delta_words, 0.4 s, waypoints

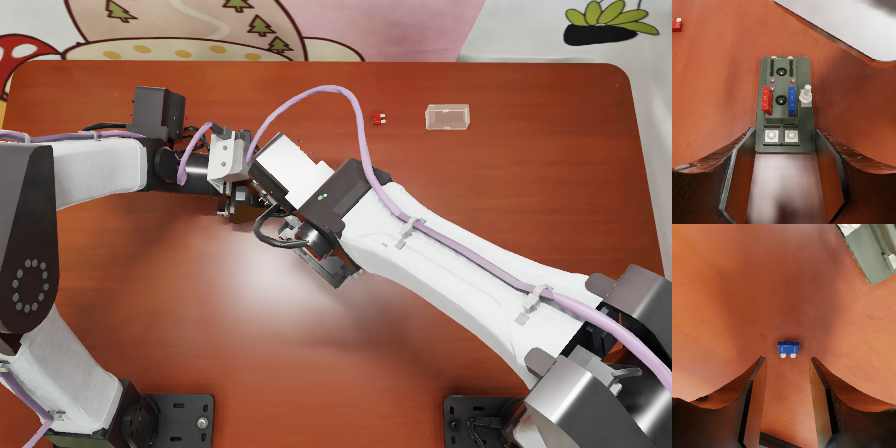R 13 638 109, -9 99 9, 67 -1 74, 35. L -77 657 211, 97 24 -3, -2 -2 -100, 48. Camera 675, 0 97 24, 100 0 0

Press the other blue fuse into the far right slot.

R right 9 down 10 near 7 tipnear 2 tipright 2 close 1 L right 2 near 2 tipaway 0 close 10
